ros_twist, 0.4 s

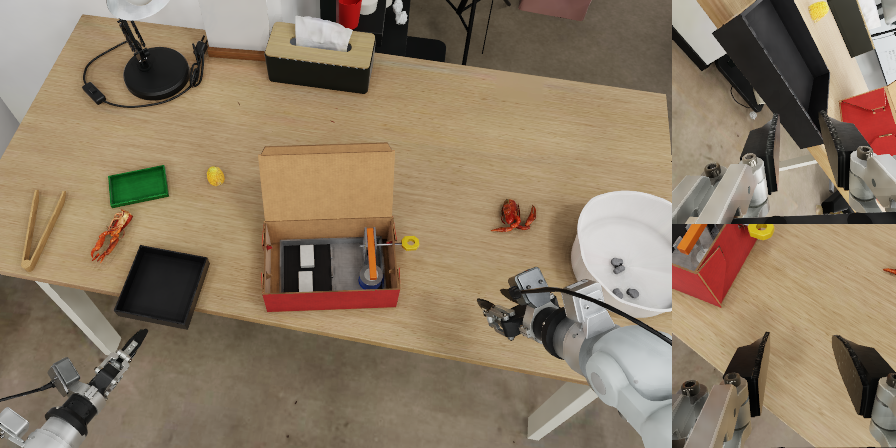R 562 -237 153, 53 36 -77, 55 -83 -1, 43. L 446 342 40, 91 -26 -33, 19 -45 87, 26. Camera 170 -43 1049, 48 7 -88, 15 -99 0

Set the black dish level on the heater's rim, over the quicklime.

right_twist: {linear: {x: 0.000, y: 0.000, z: 0.000}, angular: {x: 0.00, y: 0.00, z: 0.00}}
right_gripper: {position: 0.044}
left_twist: {linear: {x: 0.044, y: -0.035, z: 0.037}, angular: {x: 0.52, y: 0.31, z: -0.34}}
left_gripper: {position: 0.025}
